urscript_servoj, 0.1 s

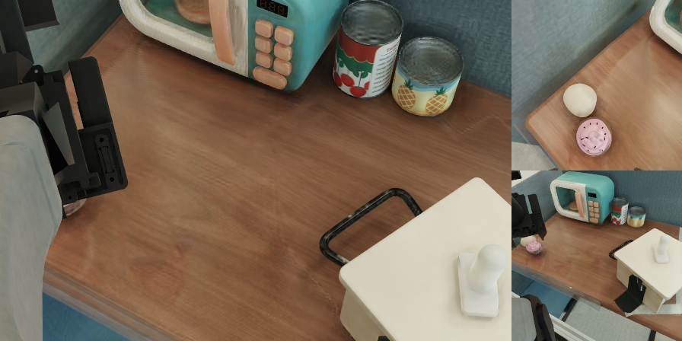R joints 46 66 36 -21 1 0, 193 193 87, 45 44 -78, 71 -71 1, 74. Camera -14 -110 609, 49 26 -83, 48 -88 0
servoj([0.7954, 1.1480, 0.6246, -0.3679, 0.0136, -0.0001])
rq_move(1)

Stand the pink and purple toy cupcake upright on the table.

servoj([0.7928, 1.1507, 0.6260, -0.3664, -0.0039, -0.0060])
rq_move(3)
